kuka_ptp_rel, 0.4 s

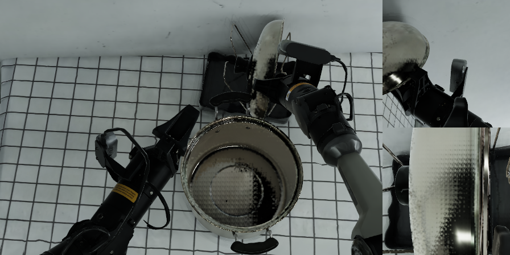R joints 15 108 -81 -9 31 34, 487 -193 151, 59 6 -81, -16 -97 -19, 21. L joints -50 80 -51 -39 -28 -47, 336 -4 327, 83 -55 -6, -3 -16 99, 68. Camera 15 -9 1085, 38 0 -92, -1 -100 0

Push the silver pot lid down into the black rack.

R: PTP_REL {A1 -0.04, A2 0.00, A3 0.12, A4 0.02, A5 -0.14, A6 -0.02}
R: GRIP(20.0)
L: GRIP(69.1)
